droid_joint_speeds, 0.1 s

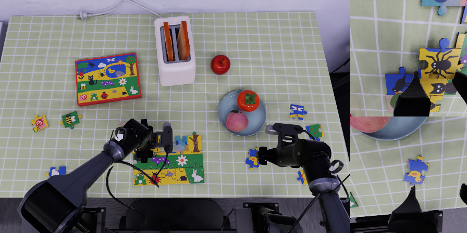R joints -9 75 -41 2 59 -3, 195 -324 82, -1 1 -100, -12 -99 -1, 72. L joints -37 105 -64 -1 50 52, 261 93 25, 0 0 -100, -100 -2 0, 56. Camera 149 -3 848, 25 -1 -97, -2 -100 0

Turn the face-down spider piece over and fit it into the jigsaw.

[0.00, -0.01, 0.00, 0.00, 0.01, 0.00, 0.27, 0.00, 0.00, 0.01, 0.00, -0.02, 0.00, 0.50]
